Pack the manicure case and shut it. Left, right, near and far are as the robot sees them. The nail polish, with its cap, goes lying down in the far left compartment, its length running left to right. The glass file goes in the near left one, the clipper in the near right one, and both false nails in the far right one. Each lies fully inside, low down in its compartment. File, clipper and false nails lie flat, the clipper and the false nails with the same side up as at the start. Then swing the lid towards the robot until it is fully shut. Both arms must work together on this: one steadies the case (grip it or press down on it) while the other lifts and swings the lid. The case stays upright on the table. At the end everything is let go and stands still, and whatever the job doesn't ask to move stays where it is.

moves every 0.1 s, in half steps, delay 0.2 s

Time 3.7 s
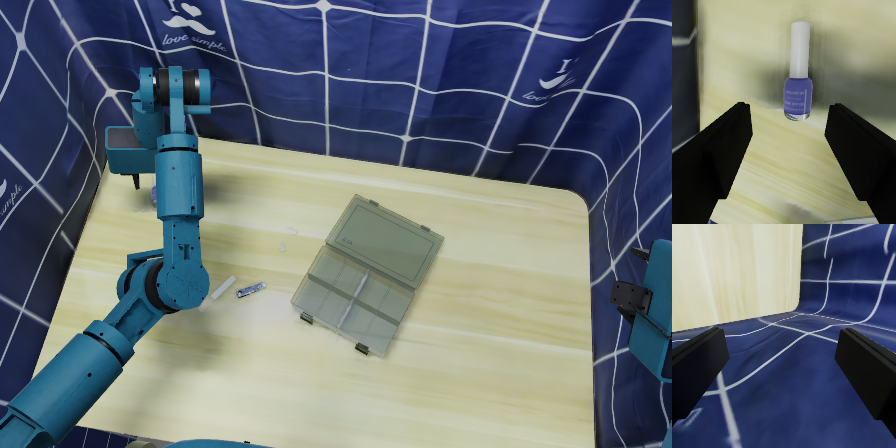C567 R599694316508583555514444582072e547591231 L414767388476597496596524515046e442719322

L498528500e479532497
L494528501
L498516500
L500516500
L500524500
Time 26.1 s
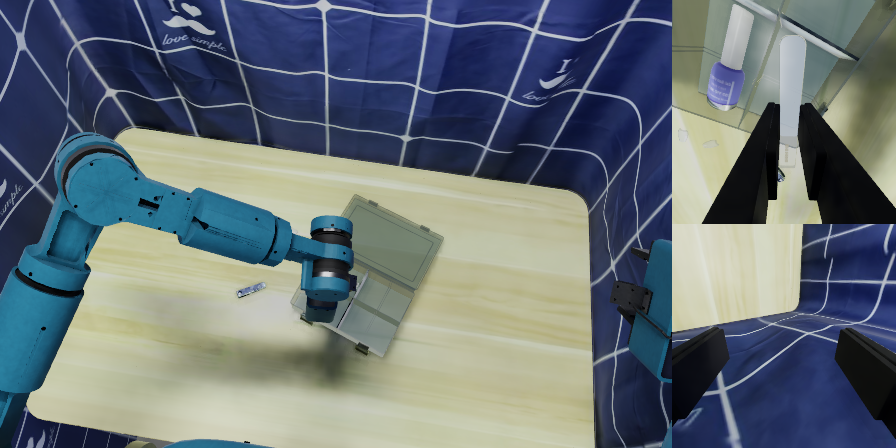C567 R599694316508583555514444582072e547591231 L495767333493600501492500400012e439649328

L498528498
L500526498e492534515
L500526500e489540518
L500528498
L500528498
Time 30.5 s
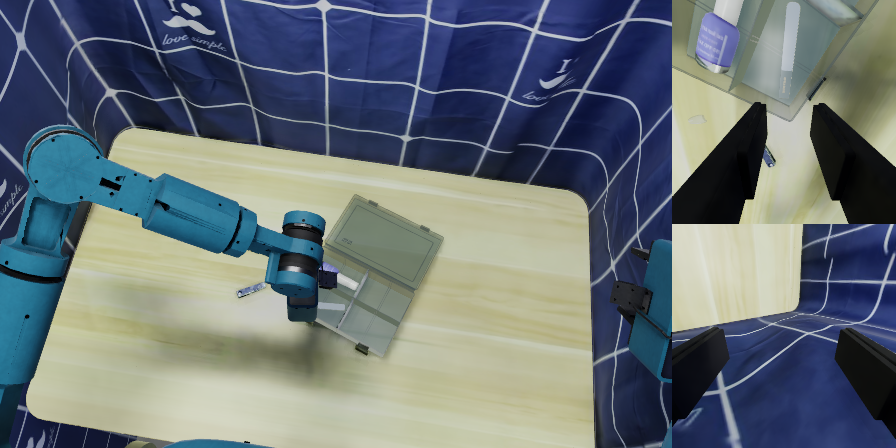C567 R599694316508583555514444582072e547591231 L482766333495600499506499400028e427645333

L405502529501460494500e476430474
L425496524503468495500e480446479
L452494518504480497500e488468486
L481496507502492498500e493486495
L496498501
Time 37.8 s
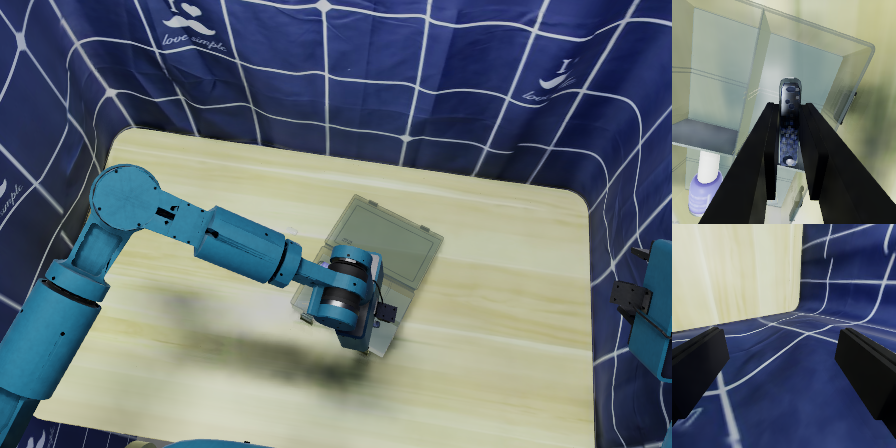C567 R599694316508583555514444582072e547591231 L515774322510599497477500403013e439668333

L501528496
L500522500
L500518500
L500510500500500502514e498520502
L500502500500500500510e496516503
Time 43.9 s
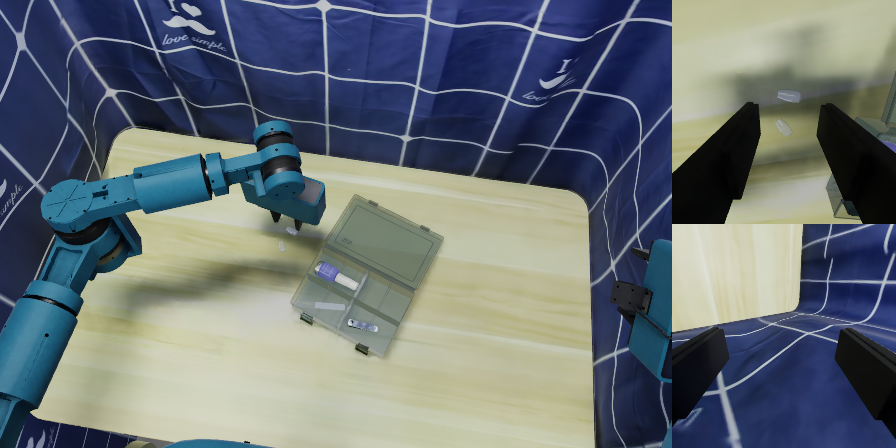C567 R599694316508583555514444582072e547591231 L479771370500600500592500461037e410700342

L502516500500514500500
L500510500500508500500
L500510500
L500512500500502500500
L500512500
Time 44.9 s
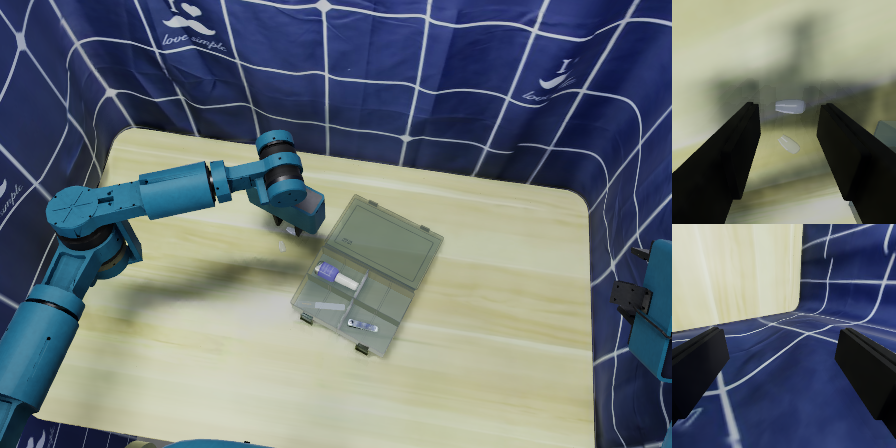C567 R599694316508583555514444582072e547591231 L479777371500600500587500451037e410703342

L500506500
L500506502
L500504500
L500504500500502500500
L500506500
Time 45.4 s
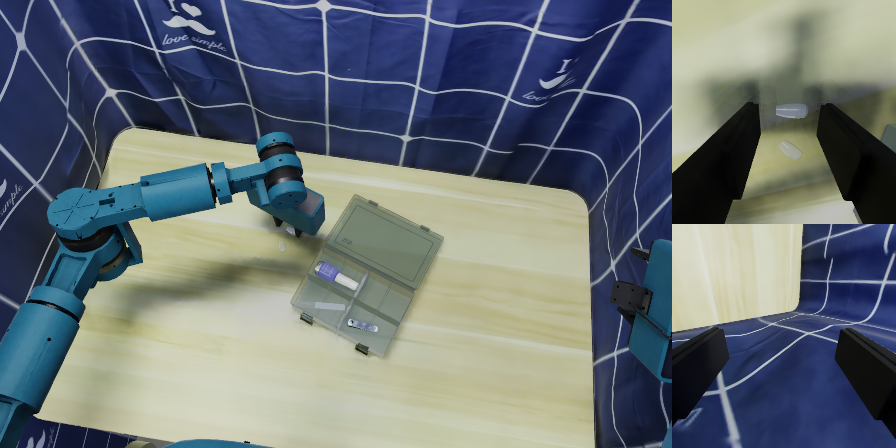C567 R599694316508583555514444582072e547591231 L479779371500600500587500450037e410703341

L500506500
L500504500
L500504500
L500504500500502500500
L500504500
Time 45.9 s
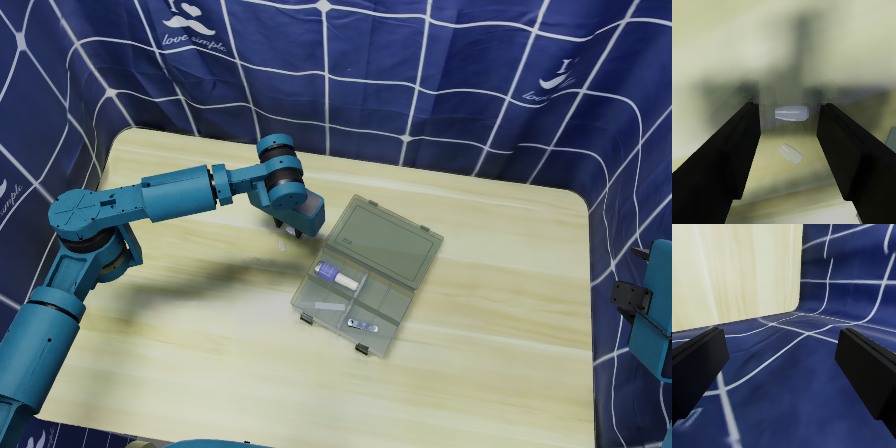C567 R599694316508583555514444582072e547591231 L479780371500600500586500450037e411704341

L500506500
L500504500
hold
hold
hold
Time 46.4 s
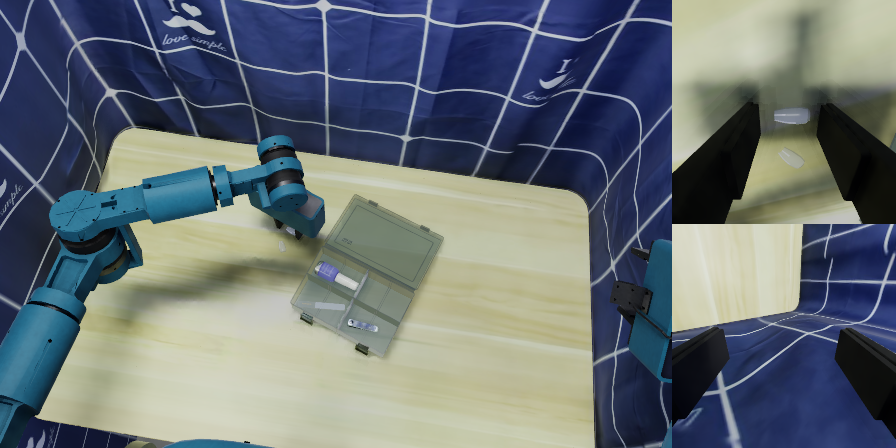C567 R599694316508583555514444582072e547591231 L479781371500600500586500449037e411705341

hold
L500504500
L500508500
L500508500
L500508500
L500504500500502500479
L500502500500500500479
L500500500500500500490
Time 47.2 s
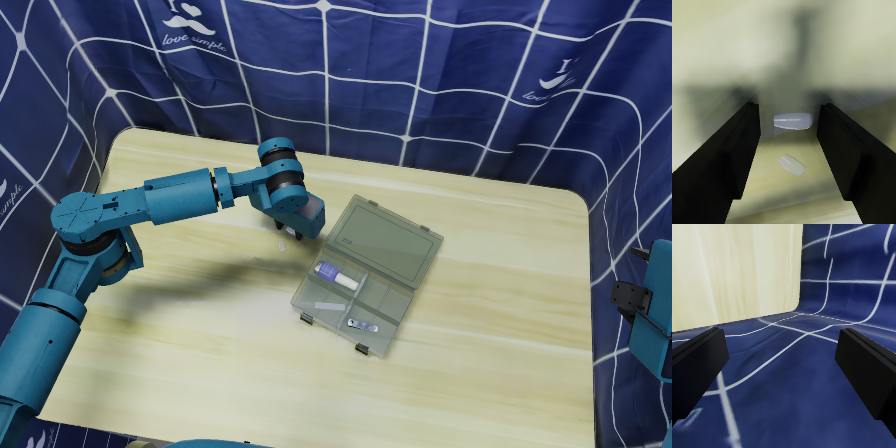C567 R599694316508583555514444582072e547591231 L479783371500600500586500448027e411705341

L500500500500500500495
L500500500500500500495
L500500500500500500494
L500488500500500500505
L500476500
L500472500
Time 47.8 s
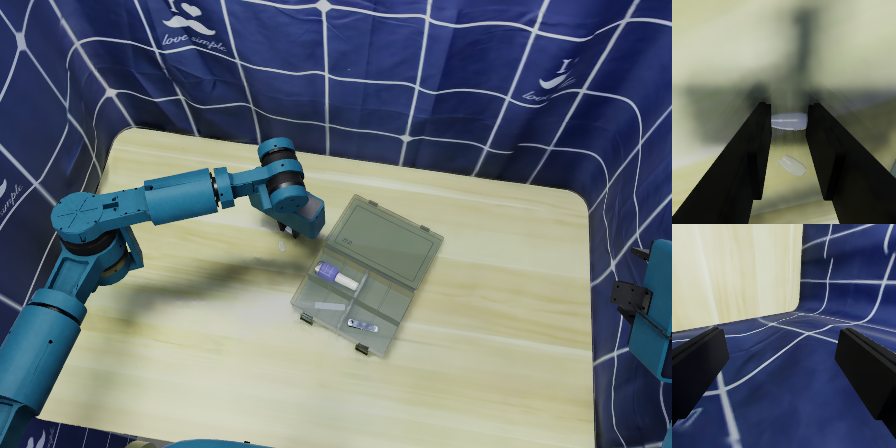C567 R599694316508583555514444582072e547591231 L479783371500600500586500448023e411705341

L500480500
L500480500
L500474502
L502470502
L500470500
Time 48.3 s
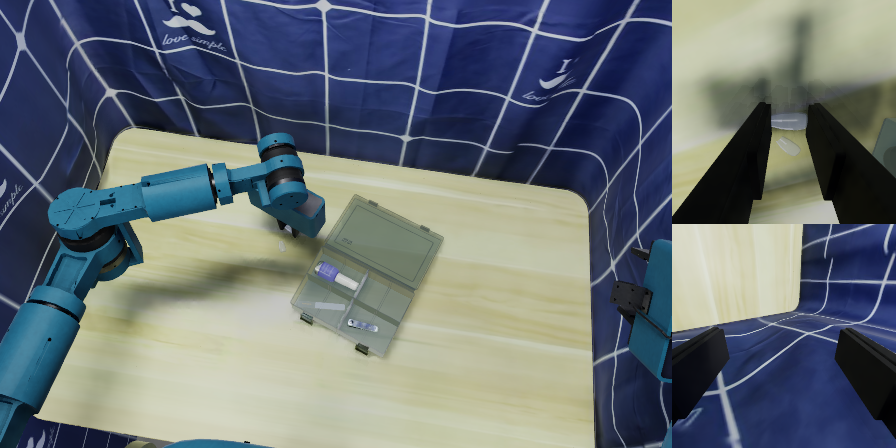C567 R599694316508583555514444582072e547591231 L480777370500600499585500448023e411702342

L500470500
L500470502
L500476502
L500476500
L500472500
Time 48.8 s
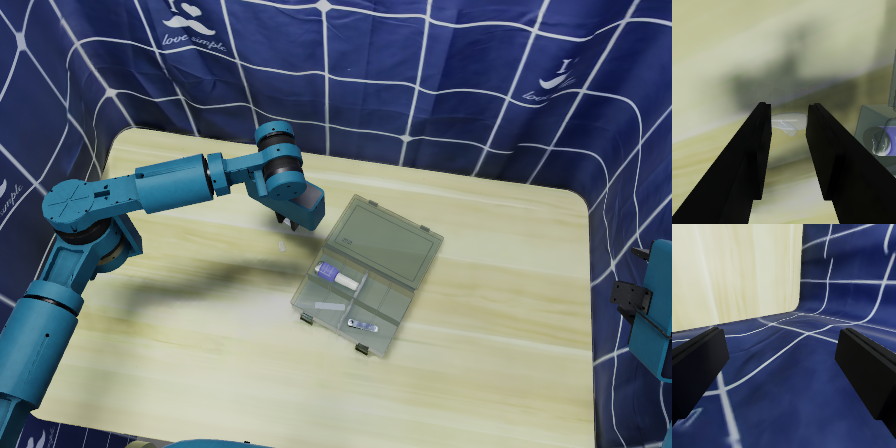C567 R599694316508583555514444582072e547591231 L480770370500600499585500448023e411698343

L500470502
L500470502
L502472502
L502472500
L500476500
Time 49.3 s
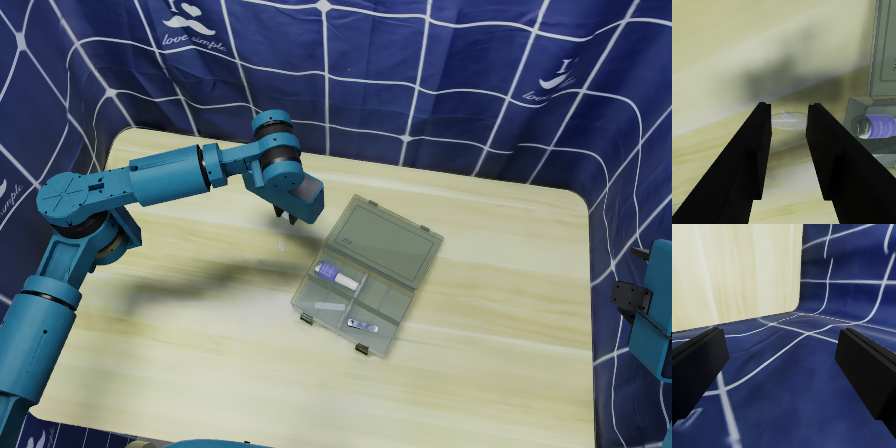C567 R599694316508583555514444582072e547591231 L479762370500600499586500448023e410694343

L500486502
L500496502
hold
hold
L517498493502500500500e508496499
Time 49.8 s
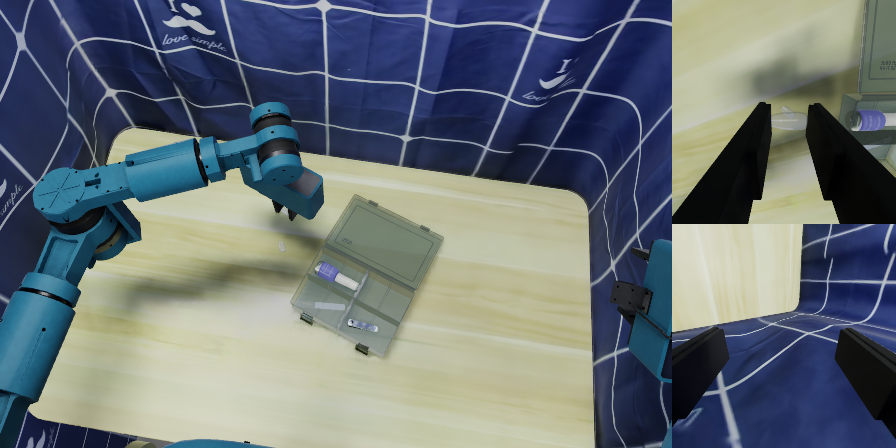C567 R599694316508583555514444582072e547591231 L479759370500600499586500448023e413691343

L561496474505498495500e532486495
L611496448511498490500e559474487
L643498421512498486500e580466479
L652502399510498484500e591462471
L642508388508498487500e593460463
L620514388506498489500e585464460
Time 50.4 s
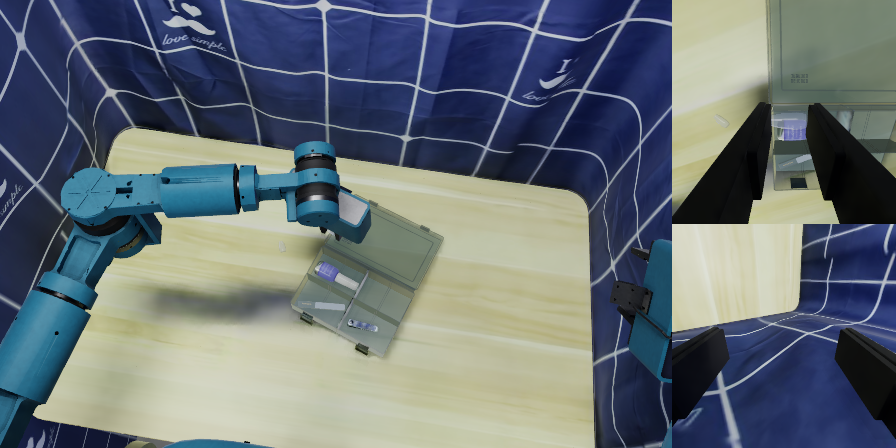C567 R599694316508583555514444582072e547591231 L509759354511599507587494452023e426686339

L588514405503500491500e565474465
L549510440e539484478
L517504477e513494492
hold
hold
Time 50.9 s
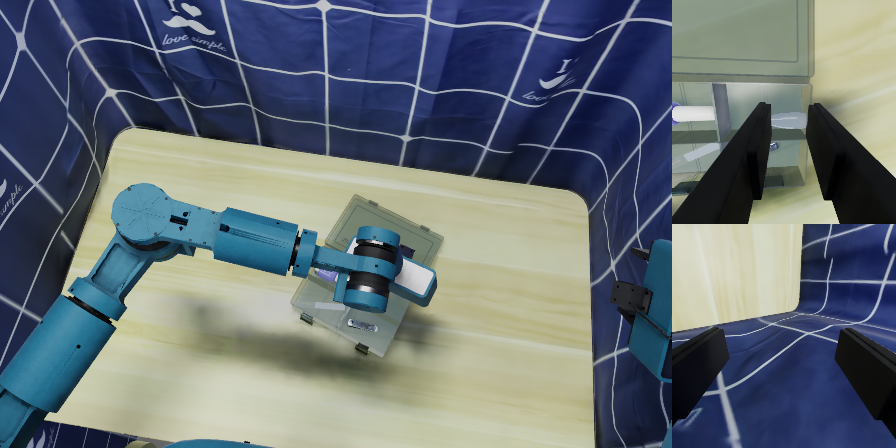C567 R599694316508583555514444582072e547591231 L529762334517598509587490452023e442680332

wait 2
L500512502
L498524502
L498528500
L500524500
L500524500
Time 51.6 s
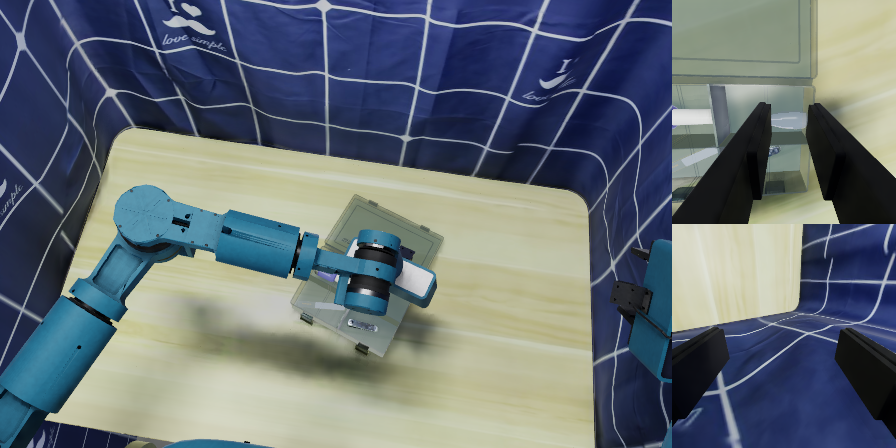C567 R599694316508583555514444582072e547591231 L529765335517598510587490452023e442681332

L498528500
L498530500
L500528500
L500522500
L500522500
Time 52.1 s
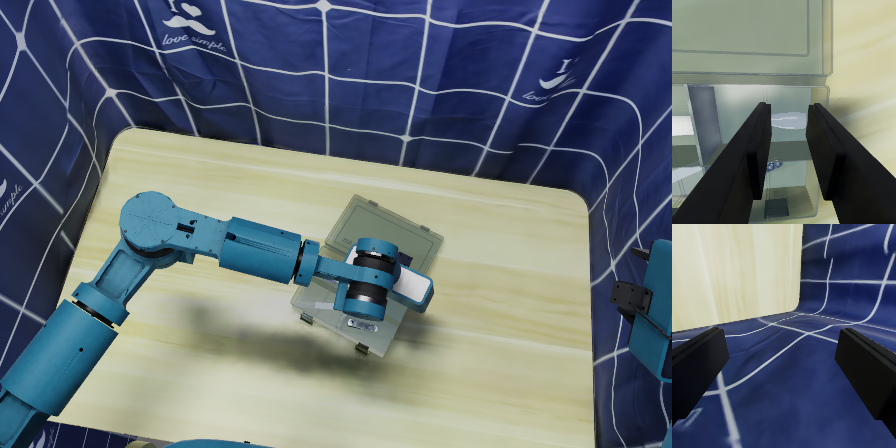C567 R599694316508583555514444582072e547591231 L529772335517598510587490452023e442686332

L500526500
L500528500
L498528500
L498522500
L500518498
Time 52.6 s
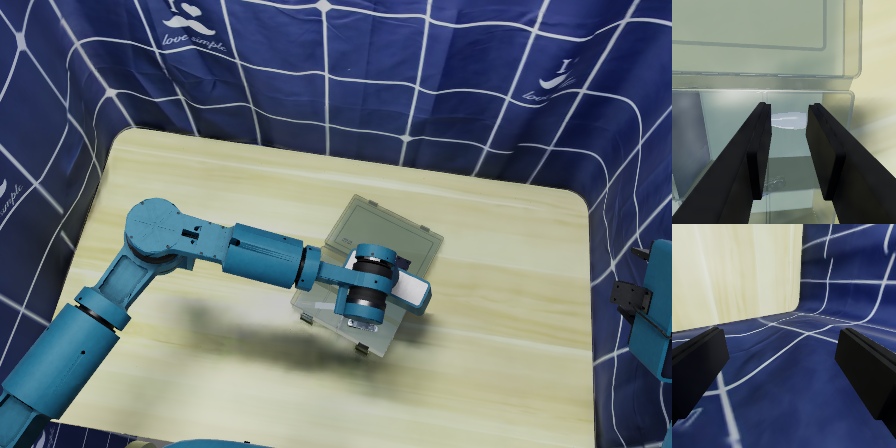C567 R599694316508583555514444582072e547591231 L528778335517598510587490452023e442689331

L500510498500500498514
L500504500500500498507
hold
hold
hold
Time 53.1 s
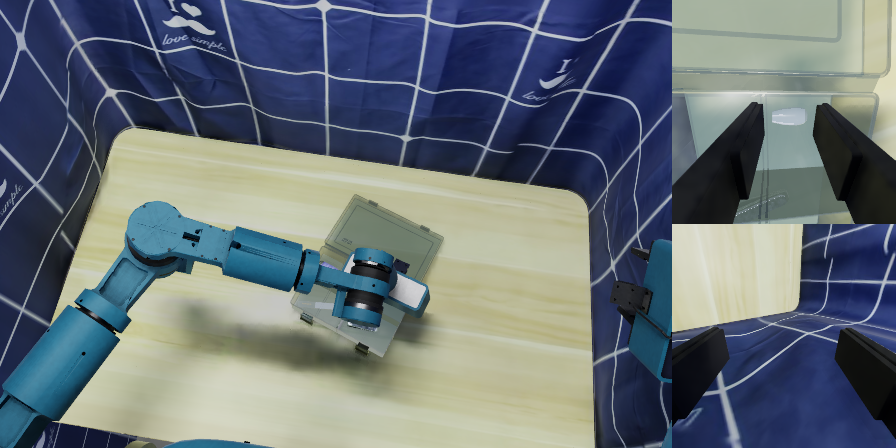C567 R599694316508583555514444582072e547591231 L528781335518598510587489452031e442691331

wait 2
L500488500
L500476500
L500470500
L500470500
L502470502
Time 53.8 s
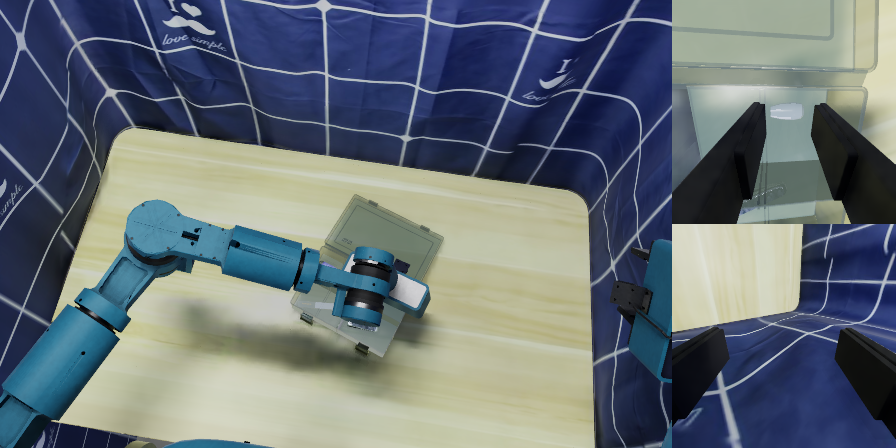C567 R599694316508583555514444582072e547591231 L528778334517598509587489452030e442690332

L502470502
L500472500
L500472500
L500478502
L500478502500500500508
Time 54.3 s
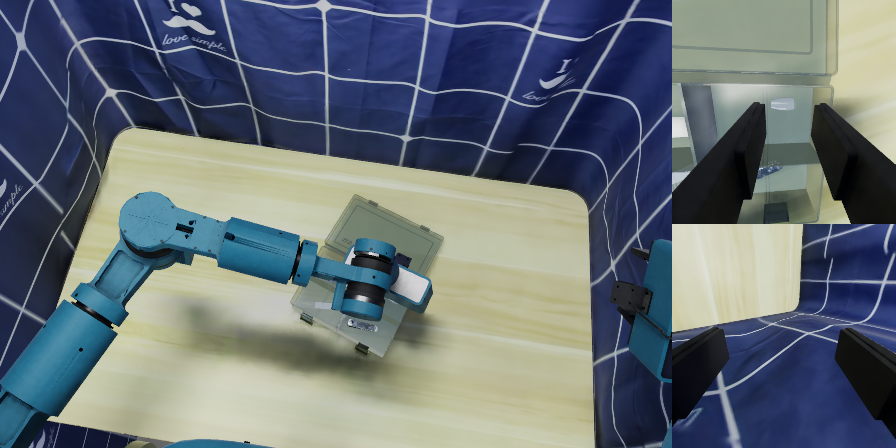C567 R599694316508583555514444582072e547591231 L528770334517598509587489452030e441685332

L500474500500500500508
L502472500
L502472500
L500470500
L500470502
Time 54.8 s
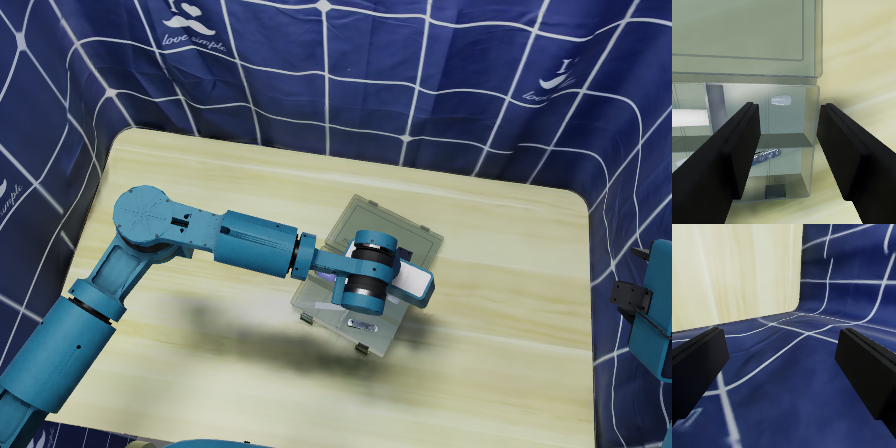C567 R599694316508583555514444582072e547591231 L528764335517598509587489453037e441681333

L500478502
L502492500
hold
hold
hold
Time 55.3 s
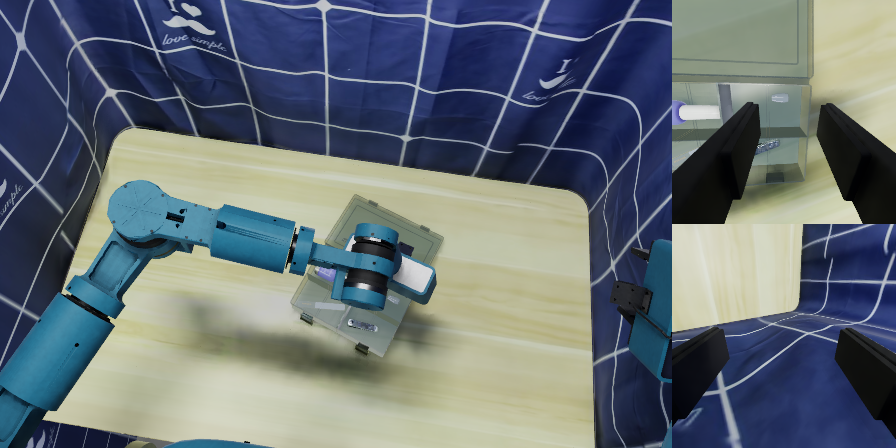C567 R599694316508583555514444582072e547591231 L528760335517598509587489453037e440678333

L498500500e500498500
L490504504500506502500e498492500
L483508507501514506500e496486503
L473512510503518508500e494480503
L466516514502522510500e491474506
L456518517502528512500e489468506
L451516522502530512500e485462506
L444516527500530512500e483460507
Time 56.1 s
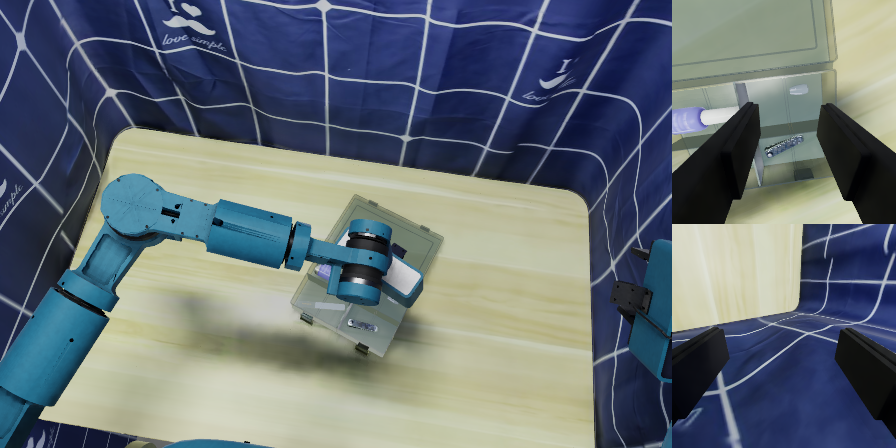C567 R599694316508583555514444582072e547591231 L522763336512599508578495438037e439674334

L438516530498530511500e481458505
L432516533498530511500e479456505
L429512538498530511500e478456503
L427508540497528509500e478454501
L428504542497524507500e478454501
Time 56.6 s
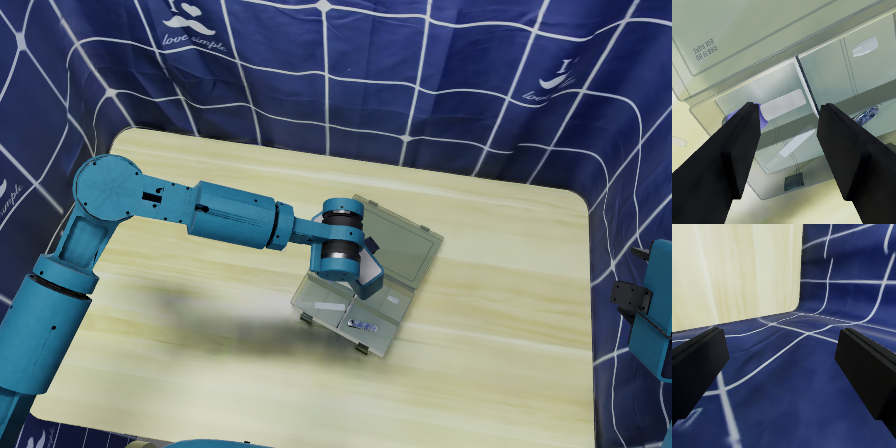C567 R599694316508583555514444582072e547591231 L504768344503600503553501415037e434662335

L428502542497522507500e480456499
L432498541499520504500e479458497
L436494541498518502500e477460498
L441494538498516502500e479464497
L449492534500512500500e481468497
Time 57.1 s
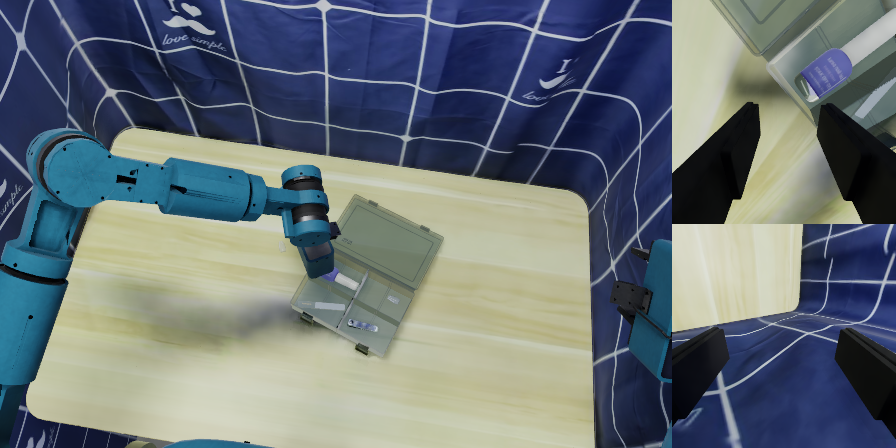C567 R599694316508583555514444582072e547591231 L488769353499600500535500406037e429652335

L454492530500510498500e483470497
L463492524500508500500e487476496
L473494519e491484497
L485496510500502500500e494490499
L494498503e496494501
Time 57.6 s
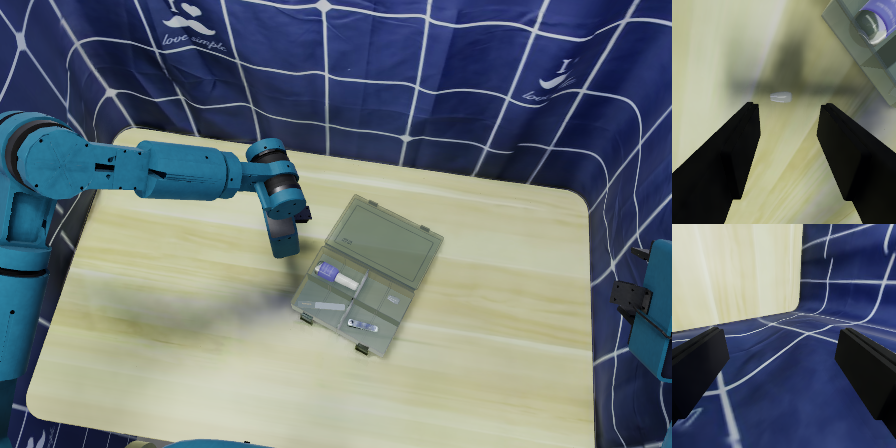C567 R599694316508583555514444582072e547591231 L476767361499600499524500403037e425645334

hold
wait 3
L500512500
L500524500
L500526502
L500524500
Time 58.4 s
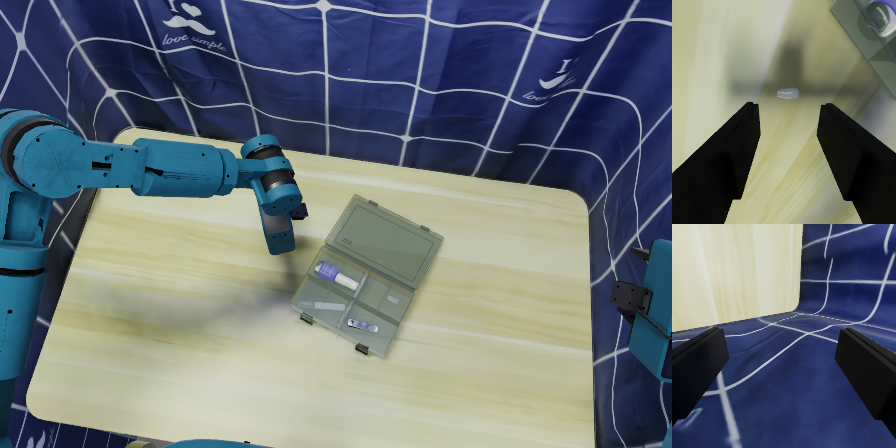C567 R599694316508583555514444582072e547591231 L475768362500600500524500403037e425645334

L500522500500498500500
L500518500
L500516500e491516509
L500516500e489518510
L500514498
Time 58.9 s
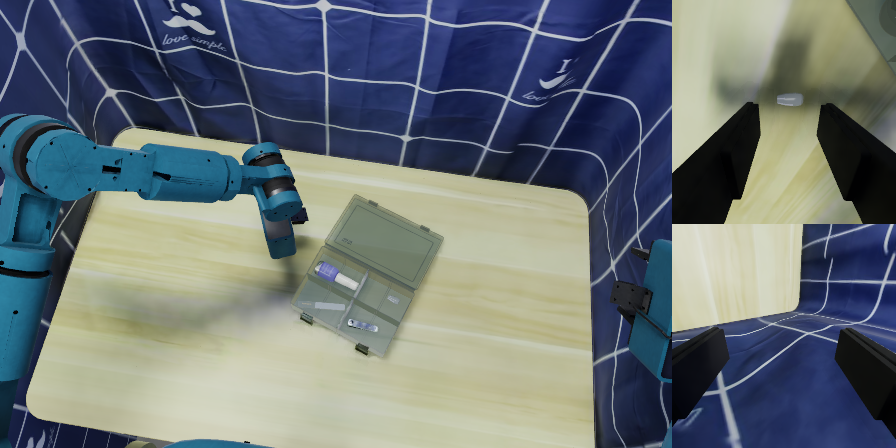C567 R599694316508583555514444582072e547591231 L475774363499600500524500403037e426649335

L500512500
L500510500
L500510500
L500510500
L500510500
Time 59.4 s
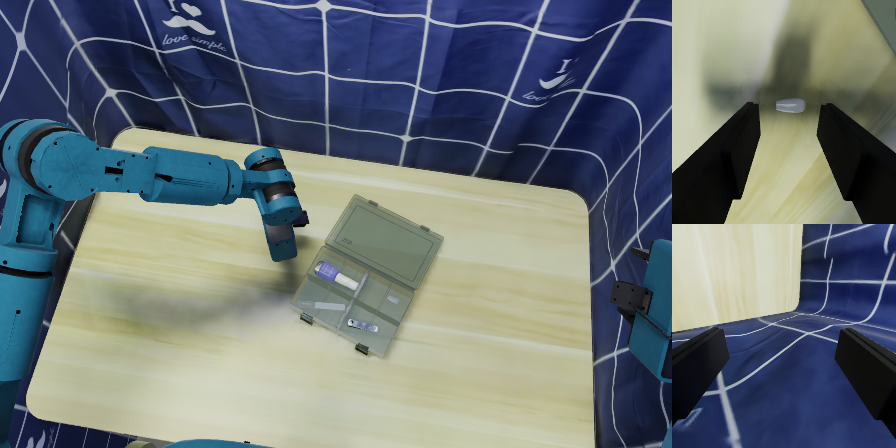C567 R599694316508583555514444582072e547591231 L475777362500600500524500403037e425652337

L500508500
L500506500e489512508
L500506500e487512508
L500508498
L500506500
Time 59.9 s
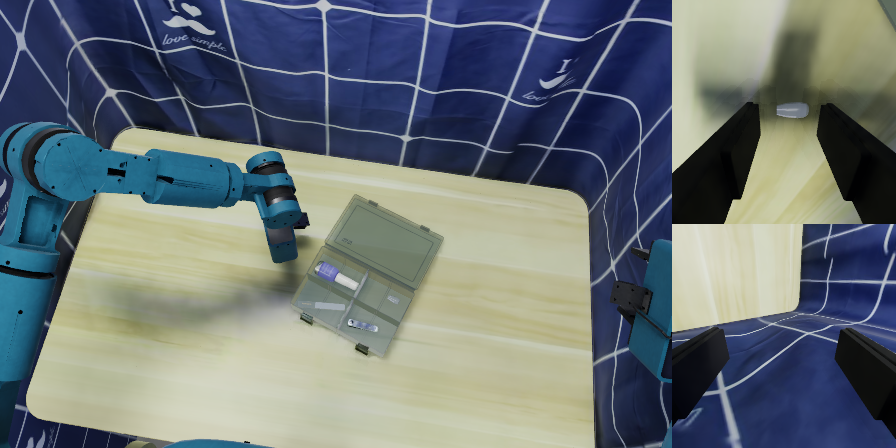C567 R599694316508583555514444582072e547591231 L475779363499600500524500403037e425654337

L500504500
L500504500
L500506500
L500506500
L500506500
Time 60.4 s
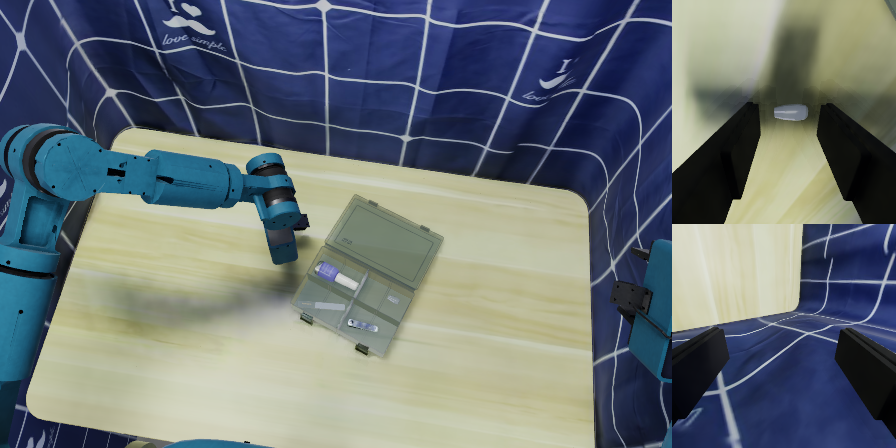C567 R599694316508583555514444582072e547591231 L475780362499600500524500403037e425655338

L500504500
L500504500e489510506
L500506500e489510506
L500506498
hold
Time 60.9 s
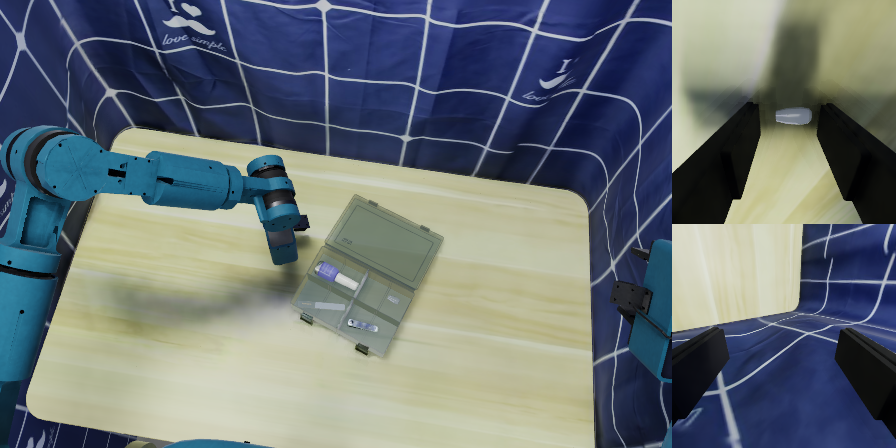C567 R599694316508583555514444582072e547591231 L475782363499600500524500403037e424657339

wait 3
L500504500
L500506500
L500506500
L500506500
L500504500500498500479
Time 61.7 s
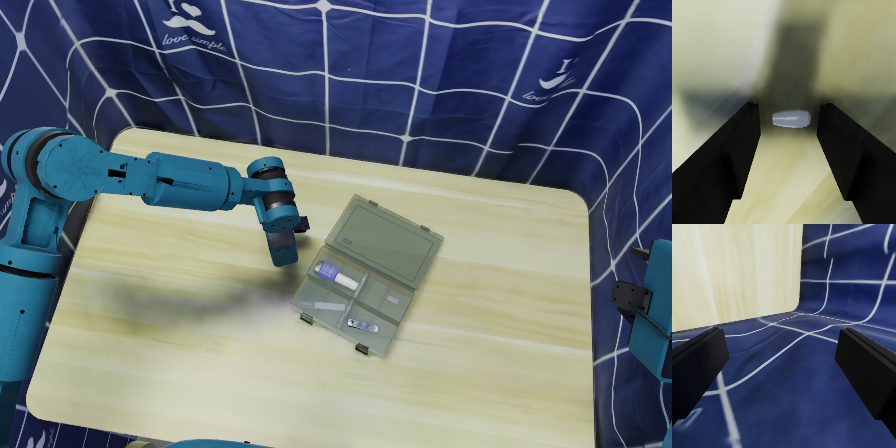C567 R599694316508583555514444582072e547591231 L475782362499600500524500403037e424658339

L500500500500498500479
L500500500500500500490
L500500500500500500495
L500500500500500500495
L500500500500500500495
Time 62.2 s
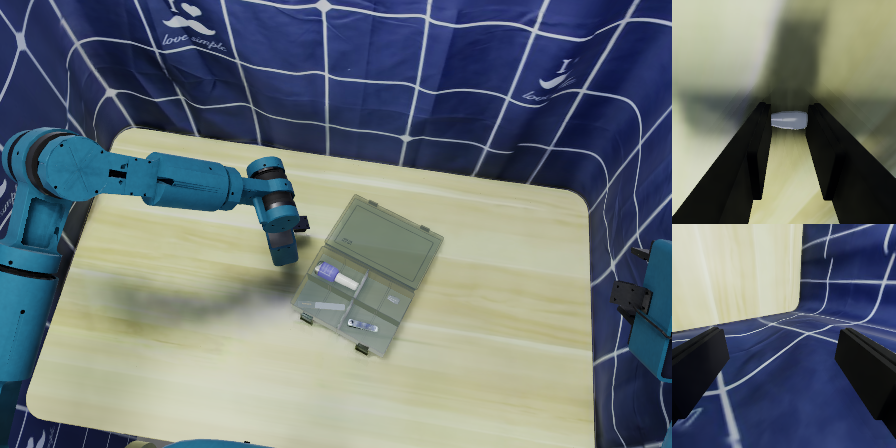C567 R599694316508583555514444582072e547591231 L475783362499600500525500403022e424657339

L500488500500500500505
L500476500
L500472502
L500480502e486492502
L500480500e484494503
L502476500
L502472502
L500470502
